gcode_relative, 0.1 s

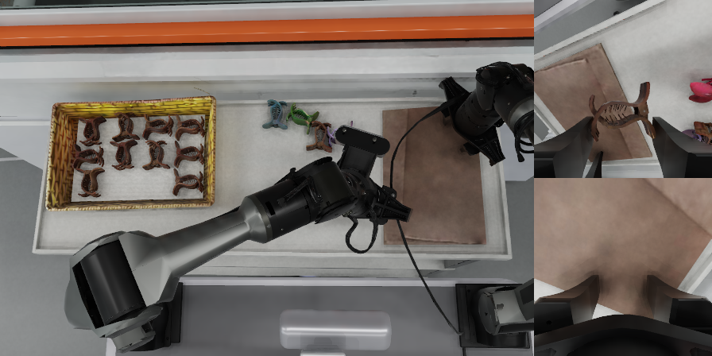R 311 -270 -59, 4 2 -100, 90 44 5, 51. L 176 -87 42, 15 -32 -93, 43 87 -23, 53. Camera 3 0 846, 25 8 -96, -2 -100 -9

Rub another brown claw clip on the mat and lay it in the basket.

T1 G91 G1 X0.0 Y0.0 Z0.0 A0.0 B0.0 C0.0 S49.8
T2 G91 G1 X11.7 Y-19.3 Z-9.2 A-1.6 B-1.4 C-0.9 S11.5
